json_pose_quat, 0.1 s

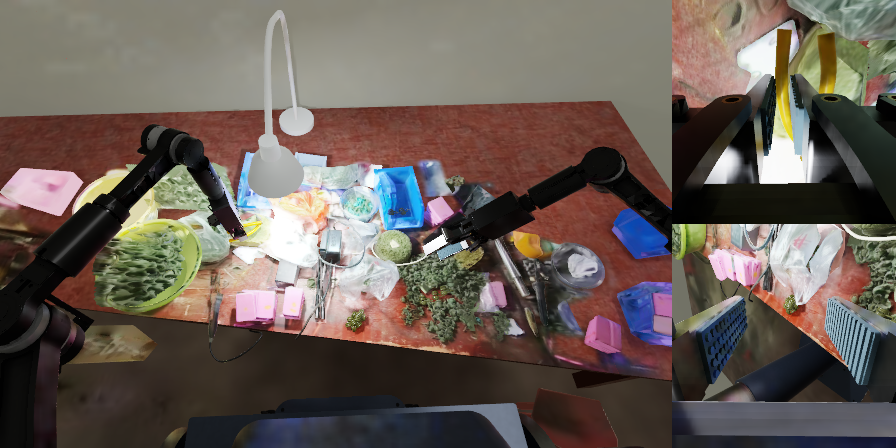R 422 -224 225, -12 70 -71, 12 -70 -71, 54. L 562 262 93, 4 -5 -100, 92 38 2, 10. Camera 65 18 946, 52 -2 -85, -4 -100 0
{"right": {"position": [0.422, -0.224, 0.225], "rotation": [0.380, -0.921, -0.079, 0.031], "gripper": 0.054}, "left": {"position": [0.562, 0.262, 0.093], "rotation": [0.032, 0.555, 0.831, -0.010], "gripper": 0.010}}

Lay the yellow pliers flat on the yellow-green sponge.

{"right": {"gripper": 0.056}, "left": {"position": [0.577, 0.257, 0.091], "rotation": [0.030, 0.669, 0.742, -0.015], "gripper": 0.000}}
